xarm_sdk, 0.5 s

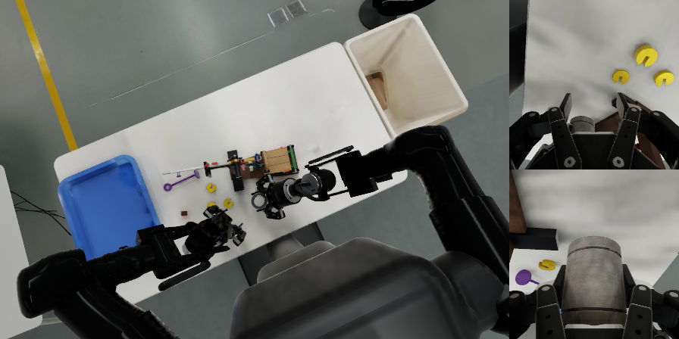R 227 43 86, 2 61 -79, -100 4 1, 53. L 202 137 92, 9 -26 -96, 88 47 -5, 64. Camera 235 51 926, 11 -4 -99, -33 -94 0
right.set_servo_cartesian([227.2, 42.6, 86.2, 179.3, 37.5, -92.6])
right.set_gripper_position(510)
left.set_servo_cartesian([202.0, 137.5, 91.6, -177.1, 15.7, 119.1])
left.set_gripper_position(616)

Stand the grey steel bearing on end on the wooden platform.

right.set_servo_cartesian([277.4, -26.6, 168.6, 181.4, 36.7, -104.4])
right.set_gripper_position(120)
left.set_servo_cartesian([201.9, 137.5, 91.6, -177.1, 15.7, 119.0])
left.set_gripper_position(620)
